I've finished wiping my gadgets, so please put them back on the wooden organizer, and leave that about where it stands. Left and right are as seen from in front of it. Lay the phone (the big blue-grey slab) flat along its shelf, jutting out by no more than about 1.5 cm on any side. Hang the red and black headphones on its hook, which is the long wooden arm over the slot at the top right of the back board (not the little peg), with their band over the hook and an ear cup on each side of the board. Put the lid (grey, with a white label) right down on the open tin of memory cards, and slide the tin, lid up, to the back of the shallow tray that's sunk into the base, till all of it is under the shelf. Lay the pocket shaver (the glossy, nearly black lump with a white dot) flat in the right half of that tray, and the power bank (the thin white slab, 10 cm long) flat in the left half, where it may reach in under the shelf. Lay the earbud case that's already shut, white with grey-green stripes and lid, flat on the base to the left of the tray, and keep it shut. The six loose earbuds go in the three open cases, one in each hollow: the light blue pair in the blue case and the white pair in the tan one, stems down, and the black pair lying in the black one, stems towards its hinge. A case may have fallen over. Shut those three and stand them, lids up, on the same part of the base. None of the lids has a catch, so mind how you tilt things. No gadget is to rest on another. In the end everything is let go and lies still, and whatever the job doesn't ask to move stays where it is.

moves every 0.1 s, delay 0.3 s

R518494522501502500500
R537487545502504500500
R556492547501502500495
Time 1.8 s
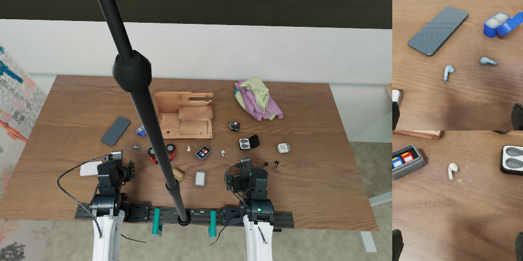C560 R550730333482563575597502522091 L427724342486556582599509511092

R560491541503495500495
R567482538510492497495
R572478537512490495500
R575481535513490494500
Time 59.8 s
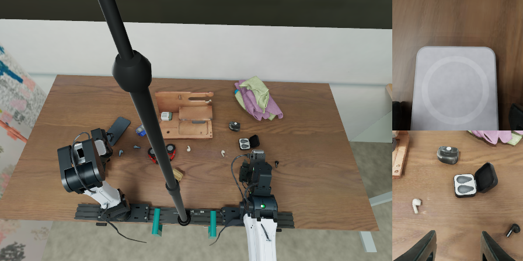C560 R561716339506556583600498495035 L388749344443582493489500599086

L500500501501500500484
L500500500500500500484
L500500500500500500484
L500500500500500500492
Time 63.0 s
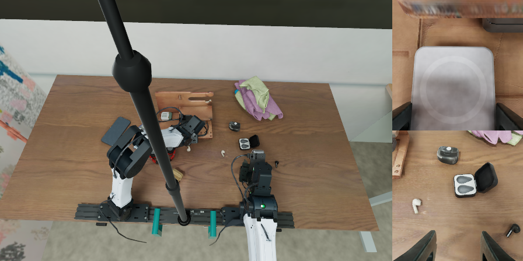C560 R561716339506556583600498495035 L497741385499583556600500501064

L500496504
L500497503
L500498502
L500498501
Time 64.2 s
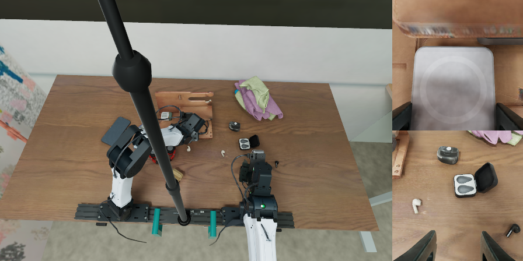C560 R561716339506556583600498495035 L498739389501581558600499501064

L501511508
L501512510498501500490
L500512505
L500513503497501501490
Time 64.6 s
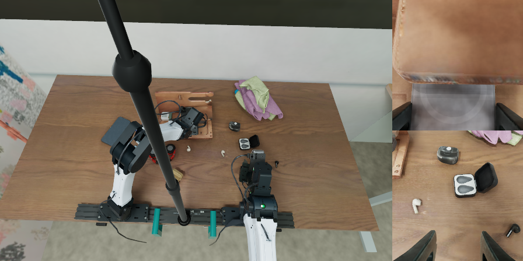C560 R561716339506556583600498495035 L497739396500580560600498502064

L499513502497501501490
L499514503496501501490
L498517501496501501490
L497520499495501502490
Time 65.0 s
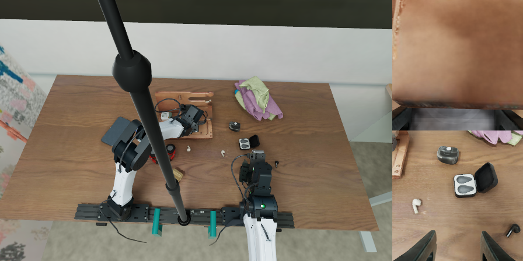C560 R561716339506556583600498495035 L497739399501579561600498502064

L496521497495501502490
L496521496495501502490
L495521495495501502490
L495521495495500502490
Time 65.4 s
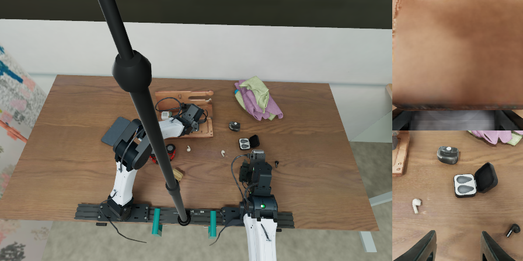C560 R561716339506556583600498495035 L498739401501579561600498501064

L495521494494500502490
L495521494494500502490
L495520494494500502490
L495520492495500502490
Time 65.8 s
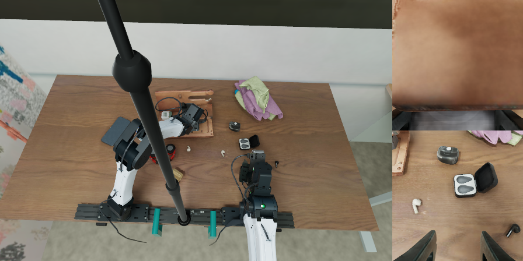C560 R561716339506556583600498495035 L498739401501579561600497501064

L495519492495500502490
L494519491494500502490
L495519491494500503490
L494519491494500503490
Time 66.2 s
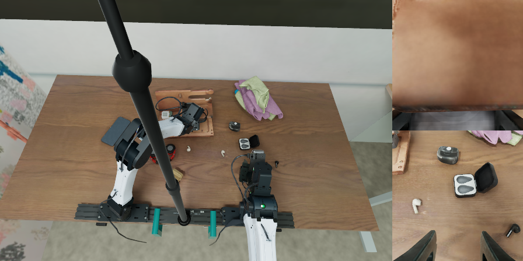C560 R561716339506556583600498495035 L498739402502579562600497501064

L494519491494500502490
L494519490494501502490
L494518491495500502490
L494519491495500503490
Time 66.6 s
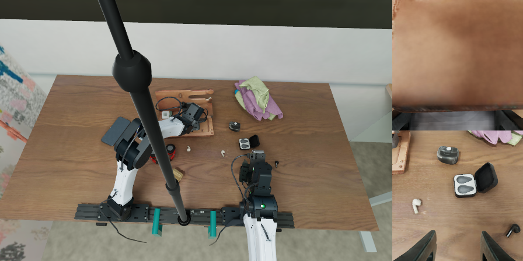C560 R561716339506556583600498495035 L499739402502579562600497501064

L500500500500500500490
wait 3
L501488500501500499490
L502476501502500498490
L502481488501501498490
L504485479501502499490
L503488471500502500490
L504491470500502500490
L507492470500502500490
L509489475500502499490
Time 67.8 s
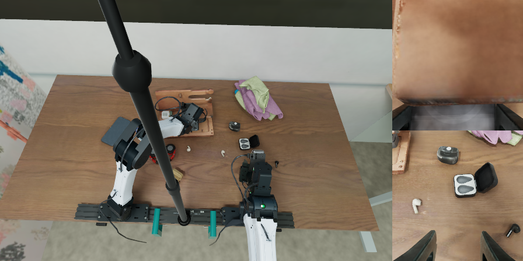C560 R561716339506556583600498495035 L497739400501580560600498502064

L509479484503501497490
L507476488505500496490
L506477487504500496490
L506477487504500496490
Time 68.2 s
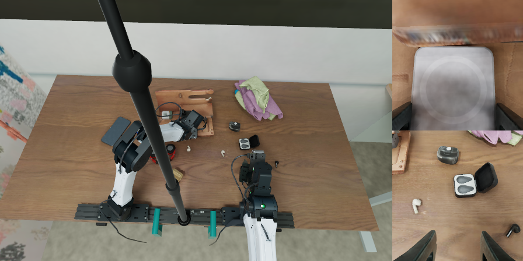C560 R561716339506556583600498495035 L496744393498583556600502500064

L505478487504500496490
L505479487504500497490
L507479490504501497490
L508479492504501497490
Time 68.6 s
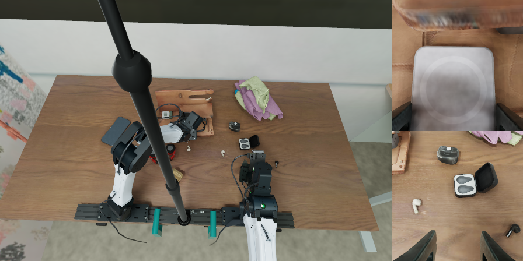C560 R561716339506556583600498495035 L495744390498583555600502501064

L508479493504501497490
L508479493504501497490
L508479493504501497490
L508479493504501497490
L507480496505501497490
L505481501505500497490
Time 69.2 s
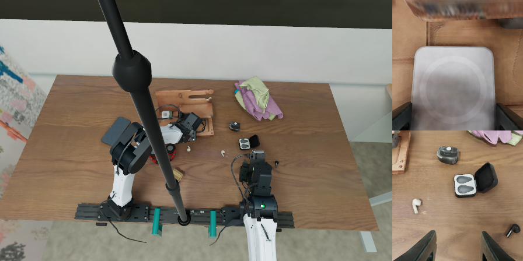C560 R561716339506556583600498495035 L494744389498584555600502501064

L502487503504499498490
L501493503
L500498502
L500498502
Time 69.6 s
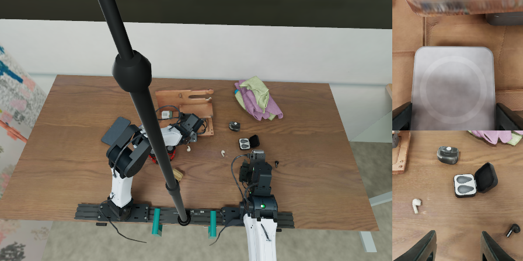C560 R561716339506556583600498495035 L496740387501583556600499499064

L500499502
hold
hold
hold
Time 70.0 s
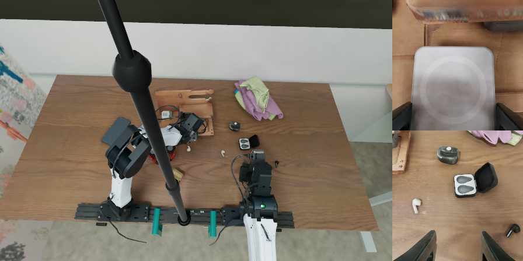C560 R561716339506556583600498495035 L496740387501582557600499500064

hold
L497506524499498500490
L494512548499495499490
L500514552499495499490
L499518541498497501490
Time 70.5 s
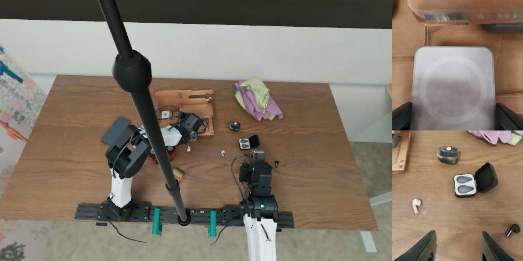C560 R561716339506556583600498495035 L496739387501581558600499500064

L502518520496500502490
L503515512496501502490
L501513507497501501490
L500511506497501501490
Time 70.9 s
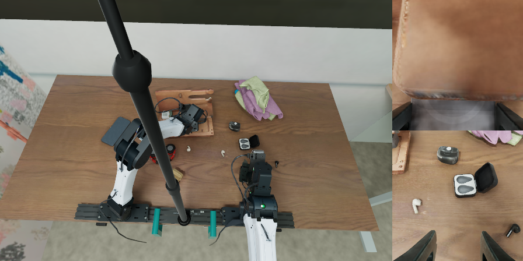C560 R561716339506556583600498495035 L497741401499580560600497506064

L499511505497501501490
L499511505497501501490
L499511505497501501490
L499511505497501501490
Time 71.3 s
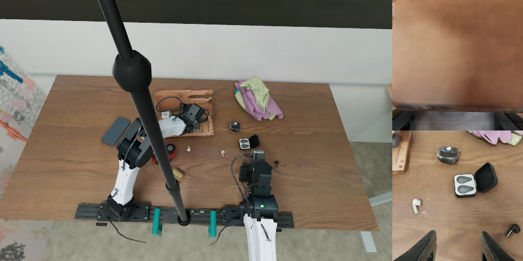C560 R561716339506556583600498495035 L498742402498581559600498506064

L499510503497501501490
L498506502
L499501502
L500499502
hold
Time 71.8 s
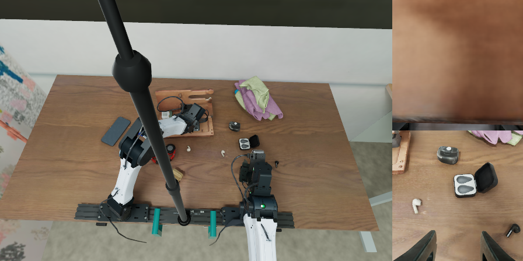C560 R561716339506556583600498495035 L498745402497582557600499506064

hold
hold
L500500500500500500514
L500500500500500500508
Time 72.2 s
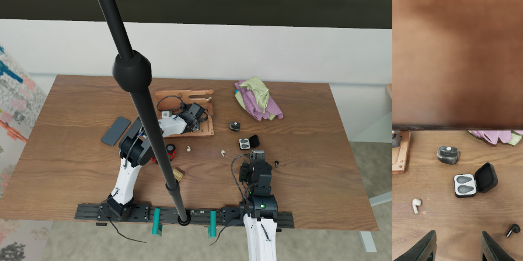C560 R561716339506556583600498495035 L498744403498582557600499505064

hold
hold
hold
hold
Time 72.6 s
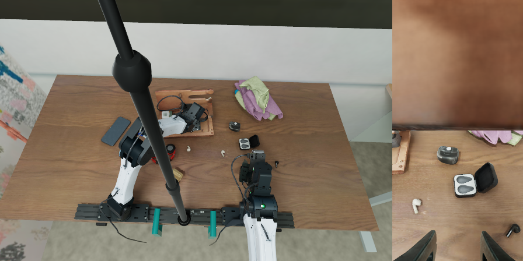C560 R561716339506556583600498495035 L498744403498582557600499505073

hold
R483495514496485494500 L508486495502501498500
R465489529492471489500 L516471490503503497500
R453493541487461484500 L515466489503502497507
R449492547489457483500 L514460490504502496507
R449496548489456482500 L502464479505501495500
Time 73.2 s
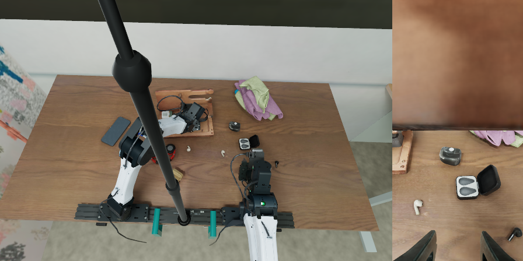C560 R559716342502559581600495501035 L498744403498583556600499505072

R448498547488455483500 L488473465505501495500
R448496548490454484500 L462480451505500496500
R447493549491453485500 L444485446505499497500
R447496547491453485500 L438484444506500497500
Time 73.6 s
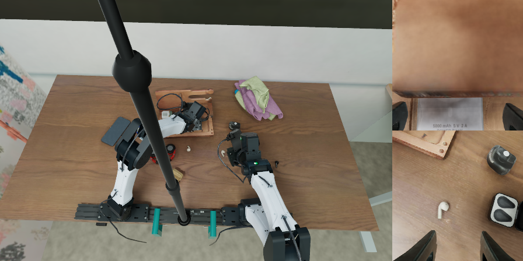C560 R543720359482579558586484549035 L497736397501581559600497503078

R447497547491453486500 L437481446507501498500
R450502544491453486500 L440482445507503499500
R452506544491453486500 L442484445507505500500
R455515538492455488500 L443485447508505502500
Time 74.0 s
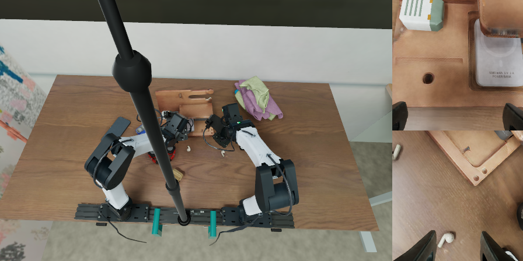C560 R529723374477593529552486584035 L477730381503576564600493505078

R457522534494457490500 L445485448508506503500
R476526518496470494500 L447488448509506505500
R491528505499483497500 L450489450510507506500
R500515499500492499500 L458492448510508508500
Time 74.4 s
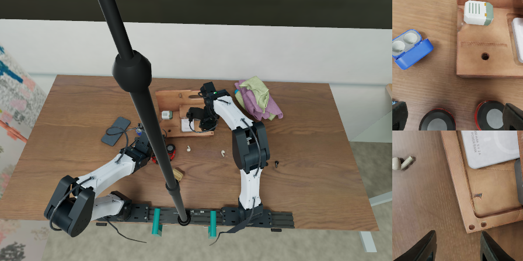C560 R514729387483598503508498600035 L456721365503569572600491504078

R503507498499496499500 L467494447510510509500
R502503498 L487499467507511506500
R502503498 L505505488503512504500
R502503498 L514512498498513502500
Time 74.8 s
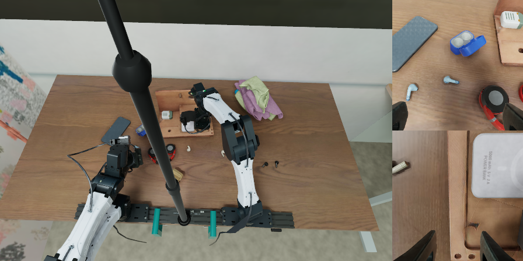C560 R511735388485599500494499600035 L437715350497560580600495507078

R502503498 L511514498497508500500
R501503498 L509513499498506500500
R501503499 L507513499498504499500
R501502500 L505510499498503499500
